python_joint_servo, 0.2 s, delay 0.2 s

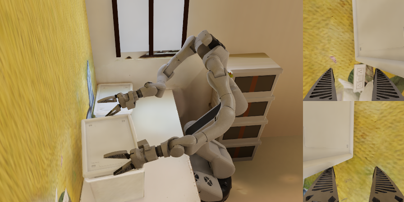R joints -3 2 -77 -85 -64 -66 36, 696 174 374, 94 18 -28, 28 6 96, 118. L joints 64 67 -20 -69 25 -27 -13, 634 648 374, 96 0 -28, -28 1 -96, 119. Camera 524 1571 1377, -8 -82 -56, -99 10 0
right.servo_j([-0.057, 0.033, -1.337, -1.490, -1.109, -1.160, 0.636])
right.gripper.move(0.118)
left.servo_j([1.111, 1.173, -0.354, -1.206, 0.434, -0.475, -0.222])
left.gripper.move(0.119)

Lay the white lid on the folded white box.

right.servo_j([-0.059, 0.046, -1.341, -1.492, -1.105, -1.148, 0.628])
right.gripper.move(0.119)
left.servo_j([1.108, 1.171, -0.348, -1.214, 0.427, -0.492, -0.219])
left.gripper.move(0.118)
